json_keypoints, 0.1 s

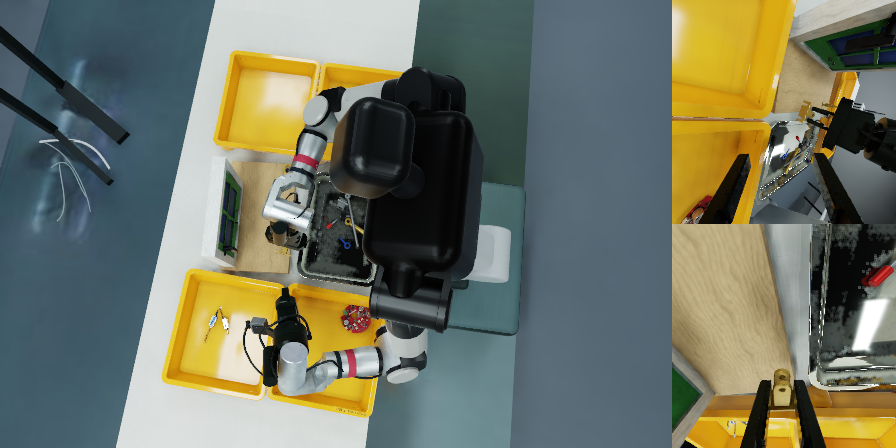R 308 78 86, 9 16 -98, -99 15 -6, 18. L 269 247 144, 23 -67 -71, 24 -67 70, 63. Camera 127 276 1457, 3 -20 -98, -99 -14 0
{"right": {"points": [297.4, 59.2, 203.9, 326.7, 75.5, 87.1, 289.2, 81.2, 84.7]}, "left": {"points": [241.6, 326.8, 229.6, 279.2, 219.3, 173.6, 259.6, 274.6, 115.4]}}

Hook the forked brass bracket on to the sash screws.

{"right": {"points": [323.7, 53.3, 210.2, 349.7, 67.3, 93.4, 331.6, 75.9, 92.2]}, "left": {"points": [241.6, 326.8, 229.6, 279.1, 219.3, 173.5, 259.6, 274.6, 115.3]}}
